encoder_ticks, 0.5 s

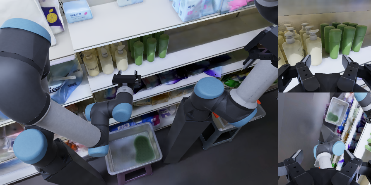R joints -132 -112 66 -40 -95 14, -196 -268 602, 10 -2 -99, 96 27 9, 85. L joints -216 -73 143 -176 -19 -74, 246 -79 166, 88 -35 -31, -37 -93 1, 66. Camera -327 66 939, 49 -17 -85, -34 -94 0
550,778,2795,1593,971,2211,85,-409,1216,3677,50,1834,1208,66

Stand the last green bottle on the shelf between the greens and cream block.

done
